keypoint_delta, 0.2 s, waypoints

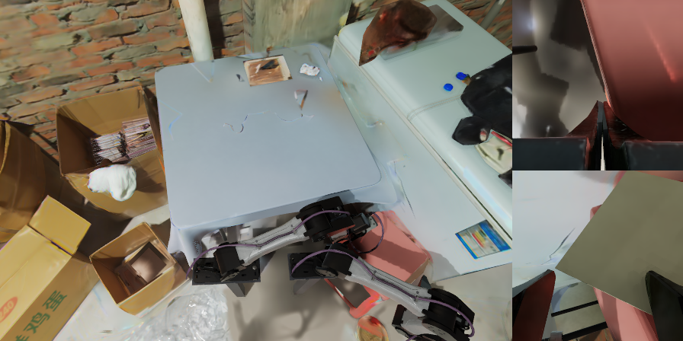R 581 1151 136, 67 31 67, -20 95 -24, 83. L 360 1205 337, 52 81 25, 41 2 -91, 0. Camera 1639, -2 88 48, 100 2 0

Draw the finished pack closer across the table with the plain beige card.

R492499509483490516506498499 L502498501505497497506497498
